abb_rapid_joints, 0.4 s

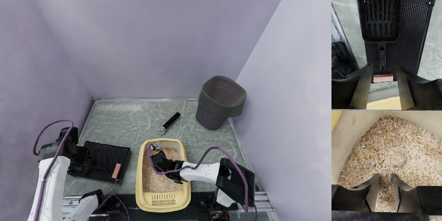R joints 63 96 43 7 17 27, 204 28 35, 56 47 -68, 53 -83 -14, 29. L joints 16 61 63 -77 -19 -64, 173 380 186, 16 38 -91, 98 -17 10, 45. Camera -50 -2 858, 63 -4 -78, -3 -100 3
T_ROB_R: MoveAbsJ [63.2,95.6,43.2,6.9,16.6,27.5], vmax, fine, tool0;
T_ROB_R: g_MoveTo 28.8;
T_ROB_L: MoveAbsJ [15.6,61.0,63.5,-76.9,-19.0,-63.5], vmax, fine, tool0;
T_ROB_L: g_MoveTo 45.3;

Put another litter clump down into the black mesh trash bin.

T_ROB_R: MoveAbsJ [63.4,92.2,46.3,0.3,17.2,27.1], vmax, fine, tool0;
T_ROB_R: g_MoveTo 0.0;
T_ROB_L: g_MoveTo 45.5;
